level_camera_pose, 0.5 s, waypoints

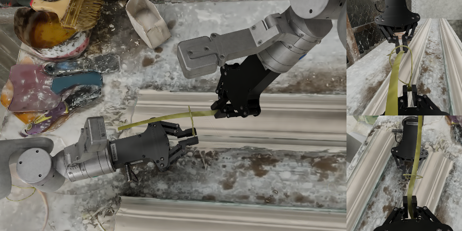R -66 696 263, -60 77 -23, -35 0 94, 7. L -125 757 239, 97 10 21, 21 0 -98, 8. Camera 866, -19 92 34, 98 20 0
R484674316440577477465500594007 L469689310597510521521500402008

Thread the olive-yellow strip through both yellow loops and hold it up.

R484674316440577477465500594003 L469690310597510521521500402024
